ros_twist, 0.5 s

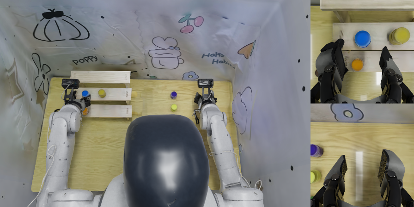R 524 -237 110, 76 -1 -64, 0 -100 1, 55. L 487 340 180, 71 -2 -71, -2 -100 0, 55. Camera 28 10 1288, 36 -1 -93, -1 -100 0

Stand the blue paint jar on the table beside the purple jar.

right_twist: {linear: {x: 0.000, y: 0.000, z: 0.000}, angular: {x: 0.00, y: 0.00, z: 0.00}}
right_gripper: {position: 0.054}
left_twist: {linear: {x: 0.061, y: 0.000, z: -0.074}, angular: {x: 0.01, y: 0.00, z: 0.00}}
left_gripper: {position: 0.047}
